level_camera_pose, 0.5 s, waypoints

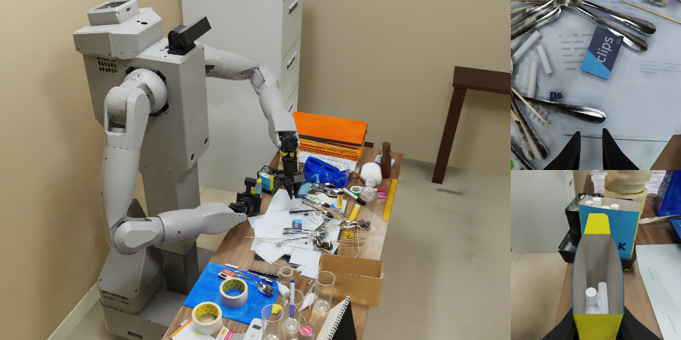R 1 1271 1665, 33 29 90, 94 0 -34, 25. L 151 1220 1598, 11 91 -40, -96 -1 -28, 18. Camera 1310, 0 56 83, 100 0 0
R500818666533529590594500466025 L538805650511591460404499472018

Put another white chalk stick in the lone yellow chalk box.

R500818666533529590594500466022 L557812633523592468419500442017
